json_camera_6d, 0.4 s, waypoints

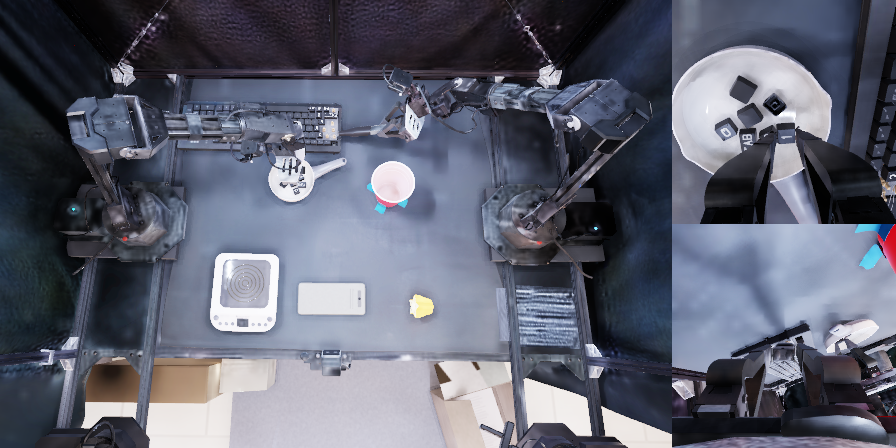R 115 -239 1022, -72 21 66, -26 81 -53, 23. L -100 -141 1039, -1 24 97, 3 -97 24, 14. Camera 1004, -1 -25 -97
{"right": {"position": [0.115, -0.239, 1.022], "rotation": [0.643, 0.555, 0.528, -0.258, 0.806, -0.534], "gripper": 0.023}, "left": {"position": [-0.100, -0.141, 1.039], "rotation": [-0.999, -0.034, 0.001, 0.033, -0.969, 0.243], "gripper": 0.014}}

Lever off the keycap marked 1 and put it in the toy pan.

{"right": {"position": [0.117, -0.243, 1.023], "rotation": [0.672, 0.443, 0.593, -0.178, 0.874, -0.452], "gripper": 0.000}, "left": {"position": [-0.101, -0.141, 1.038], "rotation": [-0.999, -0.033, 0.005, 0.033, -0.969, 0.243], "gripper": 0.029}}
